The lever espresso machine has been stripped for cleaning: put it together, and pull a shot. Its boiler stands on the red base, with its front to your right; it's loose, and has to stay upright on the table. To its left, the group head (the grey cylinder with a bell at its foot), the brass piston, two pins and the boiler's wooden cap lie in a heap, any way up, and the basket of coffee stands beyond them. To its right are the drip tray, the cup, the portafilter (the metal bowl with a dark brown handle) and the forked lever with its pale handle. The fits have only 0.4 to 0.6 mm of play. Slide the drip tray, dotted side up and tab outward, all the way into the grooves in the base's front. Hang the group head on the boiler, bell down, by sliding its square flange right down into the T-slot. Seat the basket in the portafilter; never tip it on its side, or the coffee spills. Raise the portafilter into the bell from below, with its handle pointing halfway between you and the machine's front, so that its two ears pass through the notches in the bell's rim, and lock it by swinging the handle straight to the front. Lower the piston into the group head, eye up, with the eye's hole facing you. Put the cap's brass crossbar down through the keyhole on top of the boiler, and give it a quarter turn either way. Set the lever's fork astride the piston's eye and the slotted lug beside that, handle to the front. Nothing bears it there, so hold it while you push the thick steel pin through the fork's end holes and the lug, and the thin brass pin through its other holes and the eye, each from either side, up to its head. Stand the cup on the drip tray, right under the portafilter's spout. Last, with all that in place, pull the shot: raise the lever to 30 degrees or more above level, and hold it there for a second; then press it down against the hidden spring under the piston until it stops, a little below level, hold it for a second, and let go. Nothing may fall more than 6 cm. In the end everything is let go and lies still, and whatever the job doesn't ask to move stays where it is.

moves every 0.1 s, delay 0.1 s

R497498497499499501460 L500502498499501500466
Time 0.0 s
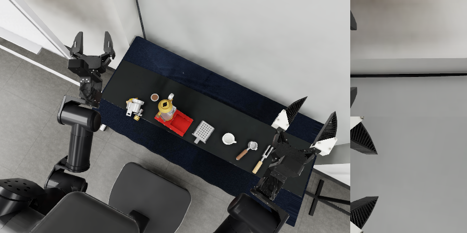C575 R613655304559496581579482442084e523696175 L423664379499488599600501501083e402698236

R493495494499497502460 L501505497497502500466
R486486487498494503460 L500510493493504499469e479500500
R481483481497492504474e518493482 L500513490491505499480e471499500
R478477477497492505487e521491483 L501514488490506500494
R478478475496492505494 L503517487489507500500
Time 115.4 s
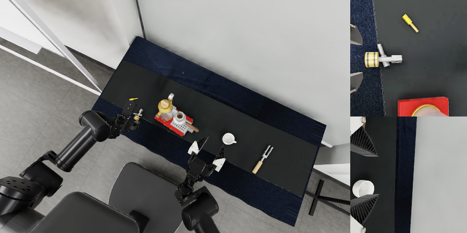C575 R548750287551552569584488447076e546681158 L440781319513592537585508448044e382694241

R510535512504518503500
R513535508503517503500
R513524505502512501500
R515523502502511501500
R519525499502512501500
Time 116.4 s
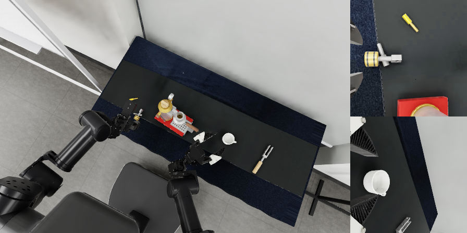C575 R560776291574549545553499415076e517697180 L440780319514592536585508448044e382694241

R508510499500504501500
R507508500500503500500
R506507500501503500500 Le497498505
R505506500e503498512 Le497498505
R504505500500502500500e505497512
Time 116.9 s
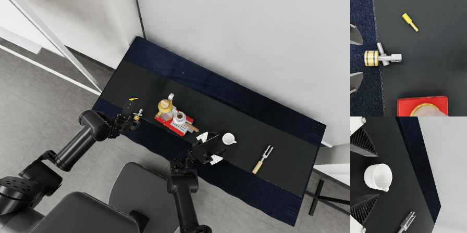C575 R564780290577550541547500412076e513697184 L440780319514592536585507449044e381694241

R506504501500502500500
R504504501
R501503502
hold
hold
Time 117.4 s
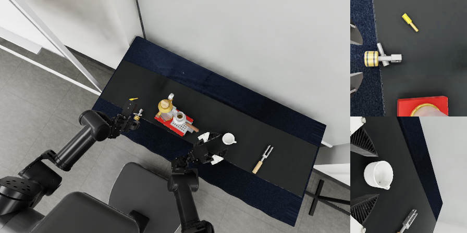C575 R566782290577550539545500411076e514697188 L440780319514592536585507448044e381694242

hold
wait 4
R504503502 L501503502
R509506504 L502507503
R514508506 L503513505500500501500
R515509506 L503515506
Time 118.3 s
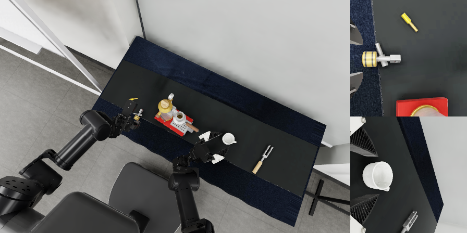C575 R568784291577550540545501411076e514696190 L441782320514592537585508449044e381694243

R514508506499501500500 L504514505500499501500
R509505503e503496515 L502509503
R505502503 L502507502
R504500503 L501507503
R504502501 L502508503
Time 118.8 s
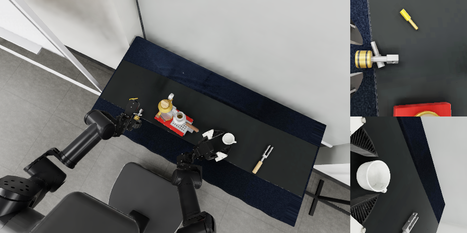C575 R572786294577550538544500410076e513695196 L441788322512592537586509450044e385694245

R503502501 L502508502
R502502501 L502506502
R502501501 L502505501
L502505501
L501504501
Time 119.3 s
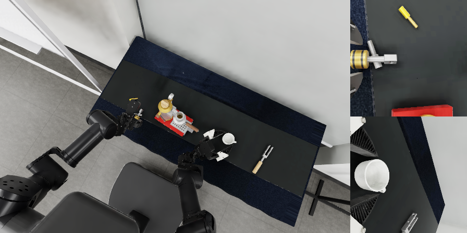C575 R573787294577550539545500411076e513695198 L442791323512592537586509450044e386694246

Re504498503
Re504498503
R501498500
R501500498
R500501498
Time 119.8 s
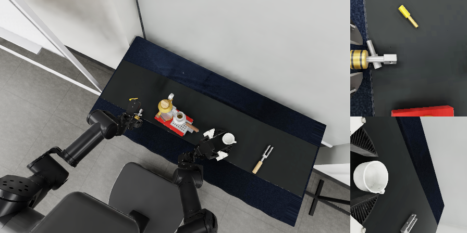C575 R573787295577550539545500411076e514694198 L442792324512592537586509449044e387694247

R500502498
hold
hold
hold
hold
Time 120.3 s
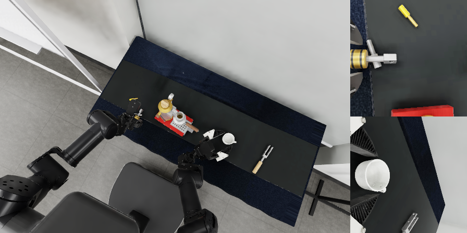C575 R573787294577550538545500411076e514694198 L442792323512592537586509449044e387694247

hold
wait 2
R500500500500500500460 L500500500500500500460
R500500500500500500460 L500500500500500500460
R500500500500500500460 L500500500500500500463
R500500500500500500460 L500500500500500500471
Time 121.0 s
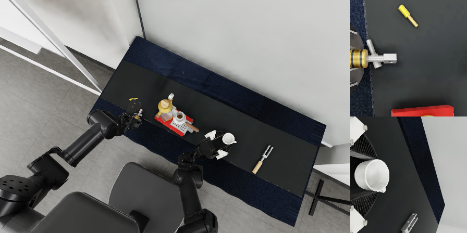C575 R573787294577550539545500411060e514694198 L442792323512592537586509449029e387694247

R500500500500500500460 L500500500500500500471
R500500500500500500460 L500500500500500500471
R500495500 L500495500
R500490500 L500491500
R499482501 L500482500
